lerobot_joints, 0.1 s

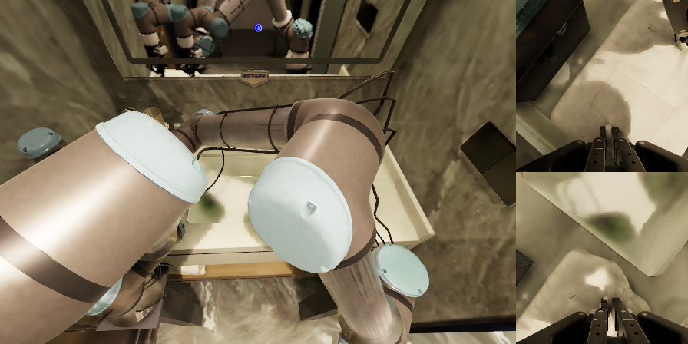R joints 145 -57 85 -119 -89 -73, 285 294 77, -1 2 -100, -79 -61 0, 9. L joints -37 -67 -148 -54 85 -74, 285 458 78, 9 -3 -100, -79 -61 -5, 9. Camera -113 4 751, 60 -5 -80, -5 -100 2
{"right_j1.pos": 144.6, "right_j2.pos": -56.6, "right_j3.pos": 84.9, "right_j4.pos": -118.6, "right_j5.pos": -88.9, "right_j6.pos": -73.1, "right_grip.pos": 11, "left_j1.pos": -36.7, "left_j2.pos": -67.1, "left_j3.pos": -147.5, "left_j4.pos": -53.7, "left_j5.pos": 85.2, "left_j6.pos": -74.3, "left_grip.pos": 11}

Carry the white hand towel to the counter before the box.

{"right_j1.pos": 144.6, "right_j2.pos": -56.4, "right_j3.pos": 84.5, "right_j4.pos": -118.3, "right_j5.pos": -89.0, "right_j6.pos": -72.9, "right_grip.pos": 0, "left_j1.pos": -36.4, "left_j2.pos": -67.6, "left_j3.pos": -147.2, "left_j4.pos": -53.8, "left_j5.pos": 85.4, "left_j6.pos": -74.0, "left_grip.pos": 0}
